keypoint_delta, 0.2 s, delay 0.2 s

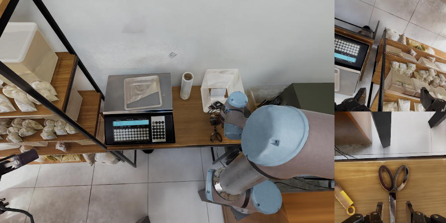R 298 936 353, 0 100 0, -100 0 1, 40. L -410 482 85, -20 88 44, -92 -2 -38, 87. Camera 1018, 0 90 43, 100 0 0

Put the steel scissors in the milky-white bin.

R500504499505500500496500501
